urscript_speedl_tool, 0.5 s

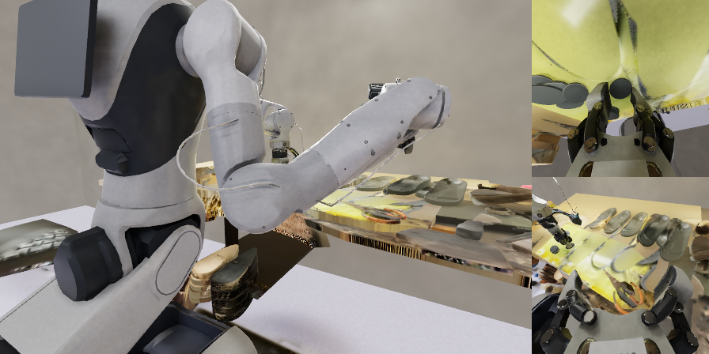R 292 42 718, 17 30 94, 98 5 -19, 126. L 53 217 1008, 2 100 -4, 45 -5 -89, 33. Camera 235, 0 17 99, 100 1 0

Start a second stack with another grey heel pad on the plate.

speedl(in_tool([0.000, 0.000, 0.000, 0.00, 0.00, 0.00]), a=5) # right
rq_move(0) # right
speedl(in_tool([-0.001, -0.001, 0.005, 0.00, 0.00, 0.00]), a=5) # left
rq_move(216) # left
